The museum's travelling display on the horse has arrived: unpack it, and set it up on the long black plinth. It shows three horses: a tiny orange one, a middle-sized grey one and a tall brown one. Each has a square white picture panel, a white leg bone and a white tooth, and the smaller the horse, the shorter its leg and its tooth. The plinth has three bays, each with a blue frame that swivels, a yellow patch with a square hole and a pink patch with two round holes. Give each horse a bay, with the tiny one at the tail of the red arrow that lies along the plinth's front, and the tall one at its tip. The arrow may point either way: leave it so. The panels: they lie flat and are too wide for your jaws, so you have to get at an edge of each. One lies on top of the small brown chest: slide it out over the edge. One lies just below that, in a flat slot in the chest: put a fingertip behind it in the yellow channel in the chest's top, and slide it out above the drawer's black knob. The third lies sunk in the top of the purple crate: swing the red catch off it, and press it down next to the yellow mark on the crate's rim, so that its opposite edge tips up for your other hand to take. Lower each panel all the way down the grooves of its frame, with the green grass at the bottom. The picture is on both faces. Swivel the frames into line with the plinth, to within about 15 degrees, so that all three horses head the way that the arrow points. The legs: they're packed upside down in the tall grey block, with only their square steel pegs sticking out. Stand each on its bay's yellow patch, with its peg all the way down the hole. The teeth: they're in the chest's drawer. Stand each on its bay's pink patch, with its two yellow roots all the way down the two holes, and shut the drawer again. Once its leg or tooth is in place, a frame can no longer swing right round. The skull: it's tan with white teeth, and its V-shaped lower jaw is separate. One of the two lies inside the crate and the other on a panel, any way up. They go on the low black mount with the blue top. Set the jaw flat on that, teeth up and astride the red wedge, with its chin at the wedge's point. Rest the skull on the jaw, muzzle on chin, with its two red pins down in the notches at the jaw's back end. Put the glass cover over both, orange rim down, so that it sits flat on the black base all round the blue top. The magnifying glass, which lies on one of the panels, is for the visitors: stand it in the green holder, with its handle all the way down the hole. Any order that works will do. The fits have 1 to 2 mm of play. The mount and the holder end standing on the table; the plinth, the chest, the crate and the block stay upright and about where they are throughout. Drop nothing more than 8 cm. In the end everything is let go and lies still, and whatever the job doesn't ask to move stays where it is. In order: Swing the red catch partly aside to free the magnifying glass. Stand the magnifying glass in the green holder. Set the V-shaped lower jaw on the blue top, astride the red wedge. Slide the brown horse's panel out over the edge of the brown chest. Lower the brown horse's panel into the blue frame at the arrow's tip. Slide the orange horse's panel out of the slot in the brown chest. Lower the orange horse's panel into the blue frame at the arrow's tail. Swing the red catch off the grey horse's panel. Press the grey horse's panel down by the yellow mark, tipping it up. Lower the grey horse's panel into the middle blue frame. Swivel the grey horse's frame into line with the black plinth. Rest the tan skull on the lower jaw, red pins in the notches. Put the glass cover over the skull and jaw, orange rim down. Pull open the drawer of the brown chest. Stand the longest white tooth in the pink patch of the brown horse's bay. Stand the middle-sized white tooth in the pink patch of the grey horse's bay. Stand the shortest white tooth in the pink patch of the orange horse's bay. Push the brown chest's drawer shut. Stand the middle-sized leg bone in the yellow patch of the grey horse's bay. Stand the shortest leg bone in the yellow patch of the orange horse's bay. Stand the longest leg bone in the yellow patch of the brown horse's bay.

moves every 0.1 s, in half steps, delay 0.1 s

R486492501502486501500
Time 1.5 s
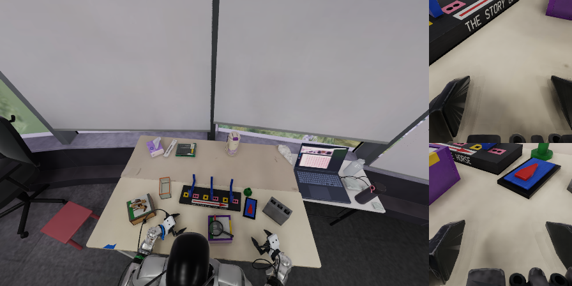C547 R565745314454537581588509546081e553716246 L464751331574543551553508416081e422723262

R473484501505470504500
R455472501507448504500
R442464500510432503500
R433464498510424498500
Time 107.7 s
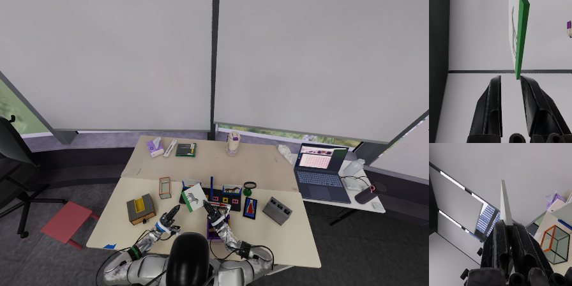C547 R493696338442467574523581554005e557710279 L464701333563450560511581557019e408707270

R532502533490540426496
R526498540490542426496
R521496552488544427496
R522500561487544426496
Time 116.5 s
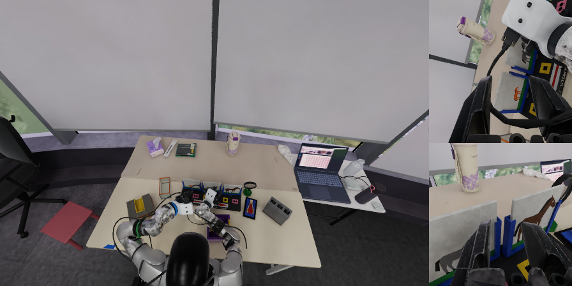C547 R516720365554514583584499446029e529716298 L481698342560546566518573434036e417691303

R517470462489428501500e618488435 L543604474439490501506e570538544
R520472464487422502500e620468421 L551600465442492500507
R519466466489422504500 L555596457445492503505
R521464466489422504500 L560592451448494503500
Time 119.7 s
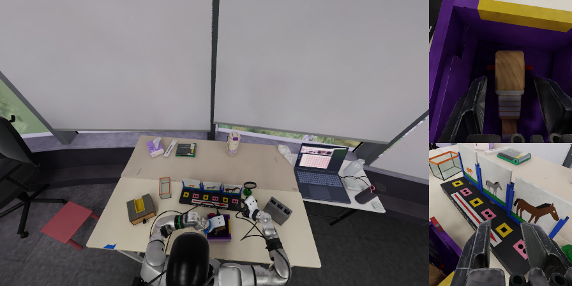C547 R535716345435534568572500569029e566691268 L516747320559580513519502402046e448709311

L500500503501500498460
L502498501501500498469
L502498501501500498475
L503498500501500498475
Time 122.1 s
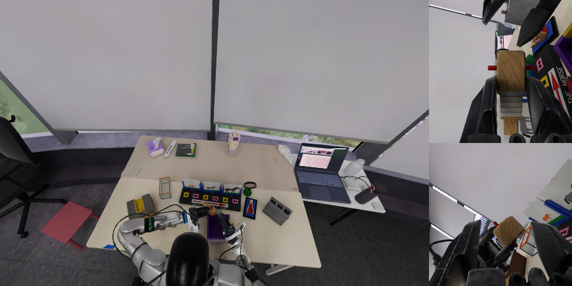C547 R512709327453465581521585549049e552718247 L502711331594512530496596474026e416692302

R487502491 L494486519577536481490
R487500491 L500482521577534481490
R487500491 L503480521575530483490
R490500494 L503482518561522487490
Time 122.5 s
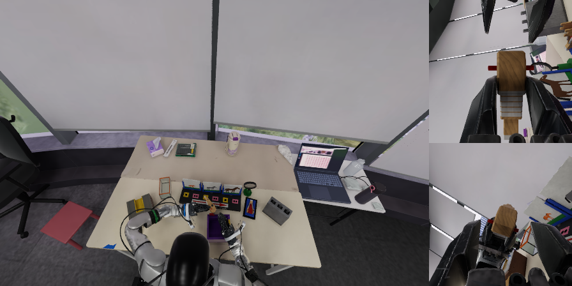C547 R512709327453465581521585548049e552718247 L502708333599490507509598520026e421695306

R494502498 L500484518547516491490
Re490508494 L497490516526508494490
Re491506495 L498494512511502496490
L495496509
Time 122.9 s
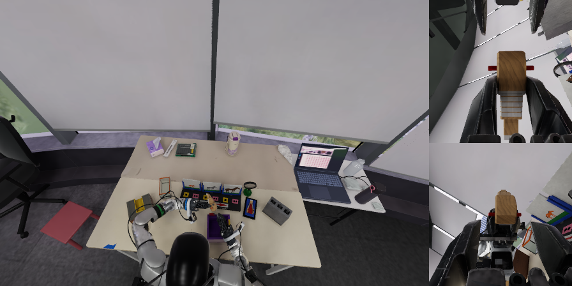C547 R510709326452465581519586548049e551718247 L504706334598483489520586547026e427695311

L496492507
L496492507
L499492507
L499494507
L498494506
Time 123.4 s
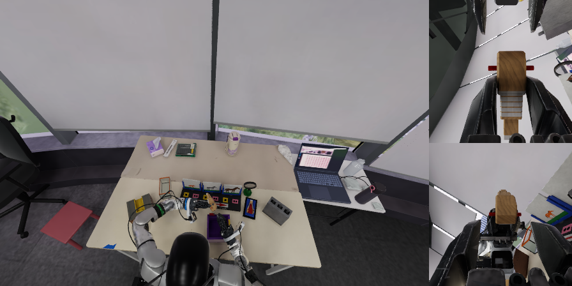C547 R510709326452465581519585548049e550719246 L503706335598483489520586547026e428695311

L499496504
hold
hold
hold
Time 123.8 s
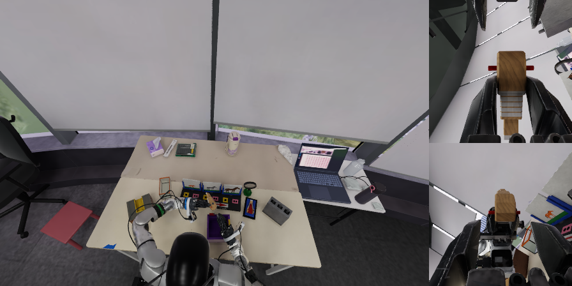C547 R510709326452465581519586548049e550719247 L503706335598482490520585548026e428695311

hold
R489492519500500500494
R479484540498498499494
R472482545
R472488542
R482496524
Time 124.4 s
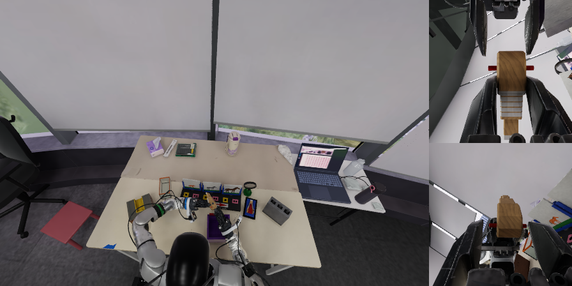C547 R508706332451465580520584550044e550721253 L503706335598482490520585548026e428695311

R492504509
R497506500499500502460
R497502500499500502460
R497500500499500502470
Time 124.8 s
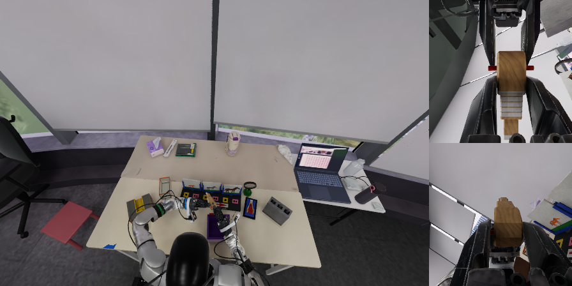C547 R506705335451466581520585548028e549723256 L503706335598482490520585548026e428695311

R497500497499500502475
R497500497500500500475
R498500499500498500475
hold
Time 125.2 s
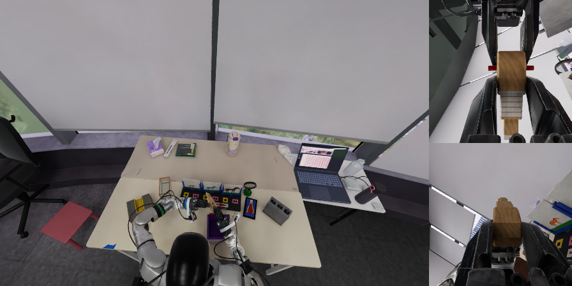C547 R506705335452466581520586548026e549723256 L503706335598482490521586548026e428695311

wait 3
L500500500500500500515
L500500500500500500515
L500500500500500500512
R503498503
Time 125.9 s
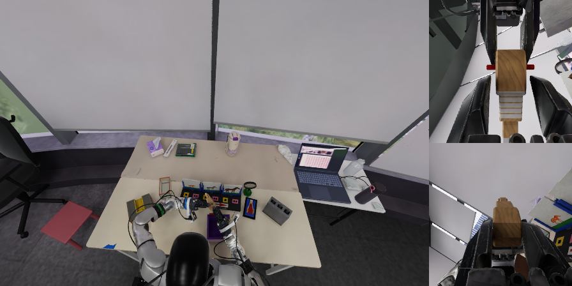C547 R505706334450467580519586548026e549723256 L503706335598482490521585548039e428695311

R503498503
hold
hold
L475504502
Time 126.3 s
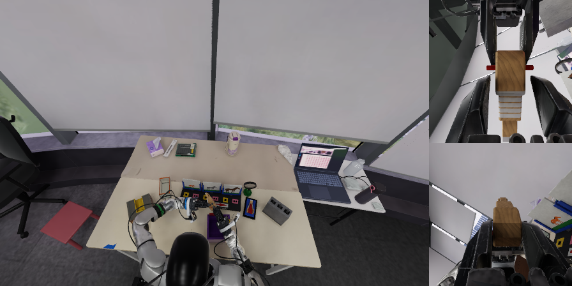C547 R505705335451466580519586548026e549723256 L503706335598482490521585548039e427695311

L449508504
L432514505
L431522504
R516508503498508490490 L456518502
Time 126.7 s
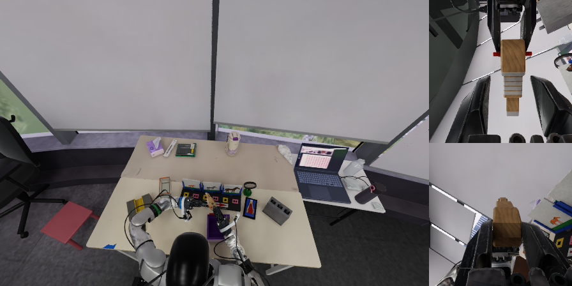C547 R505705335451466580520586548026e549723256 L495706337598481490521585549039e425693309

R533516507494514479490 L479514500
R561526512488526461490 L491510498
R578530514486532449490 L494508498
R589532516485538443490 L496508499
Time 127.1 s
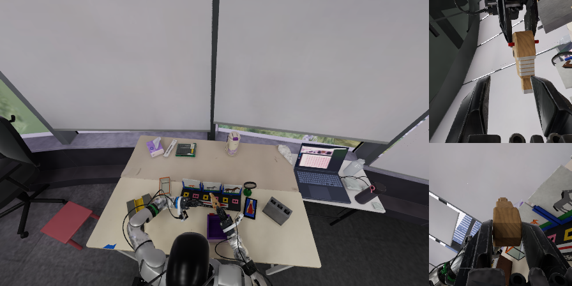C547 R512710336455479587537584539026e552720254 L492707337598481489522585548039e423693309

R592532518488538440490e523468483 L496508499
R594530519487538439490 L496506499
R595534518485538437490 L497504500
R598538518484538436490
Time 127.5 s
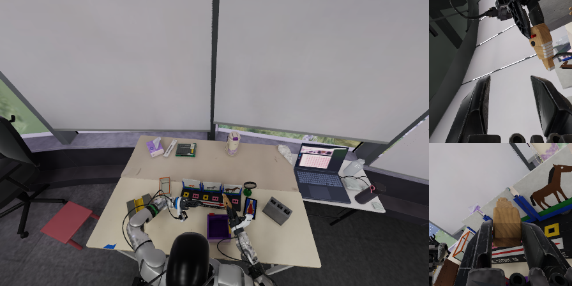C547 R527717339472502596571567520026e557714252 L491707337598482490521585548039e423693308

R599538516485540437490
R602538516484540436490
R601534517484540436490
R599536516484538436490
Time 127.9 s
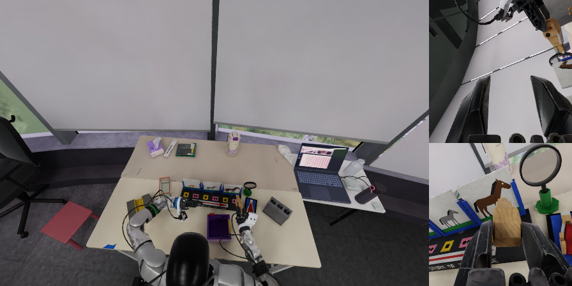C547 R542723341495517598591542498026e559710252 L491708337598482490521585548039e423693308

R597538512482538438490
R574542508486528454490
R551546504490518468490
R528532501496510483490
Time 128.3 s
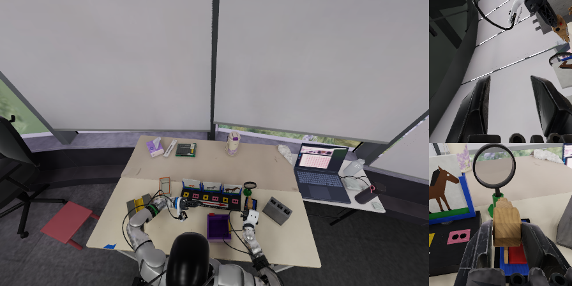C547 R556730344521524595597508476026e560710257 L491708337598482490521585548039e423693308

R517512499499504492490
R510496501
R509494502
R510494501
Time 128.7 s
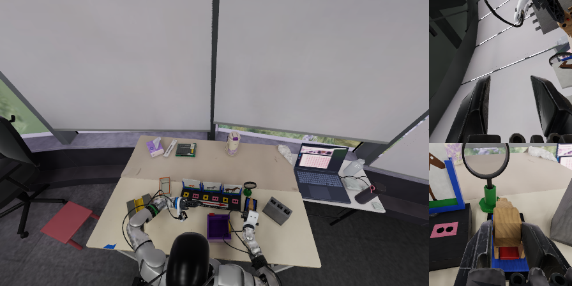C547 R559735344525525594596502473026e559712257 L491708337598482490521585548039e423693308

R510494501
R507492501
R507494501
R504496501
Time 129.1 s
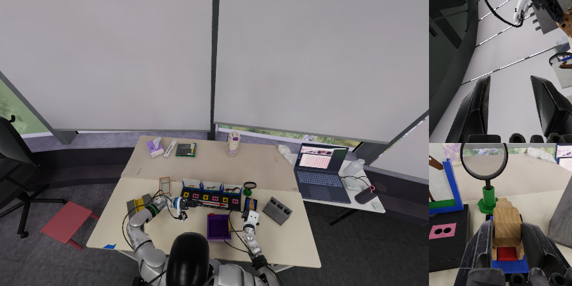C547 R559734344526524594596502473026e559712257 L491708337598482490521585548039e423693308

hold
hold
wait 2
R501502498501502498490
R501504498503502497490
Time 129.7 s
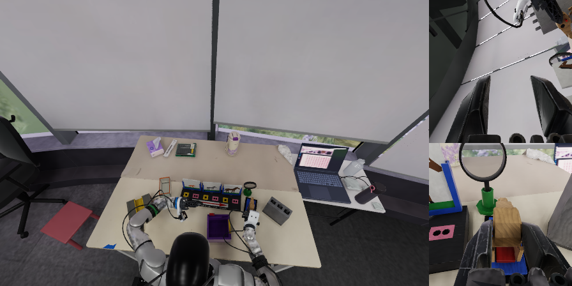C547 R560734344526524594596501473026e559712257 L491708337598482490521585548039e423693308

R500504500
R498506499
R497504500
R496504499
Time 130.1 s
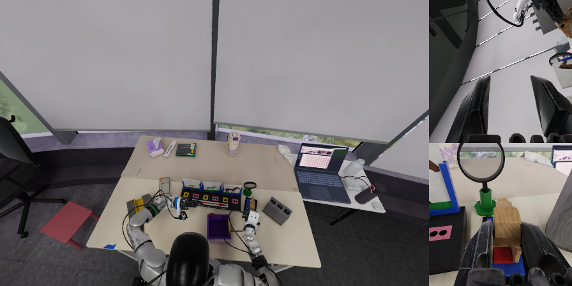C547 R560734344527522594596500472026e559712257 L491708337598482490521585548039e423693308

R496504499
hold
hold
hold
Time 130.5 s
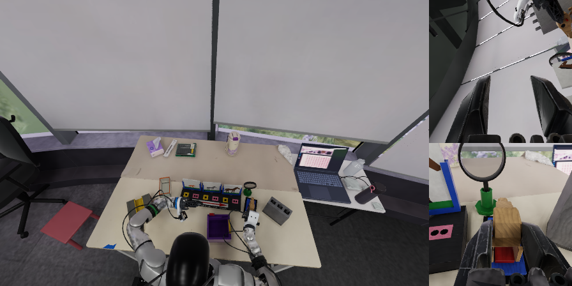C547 R560734344527522594596500472026e559713257 L491708337598482490521585548039e423693308

hold
R500506500
R500512500
R500516500
R500516500
R500514500
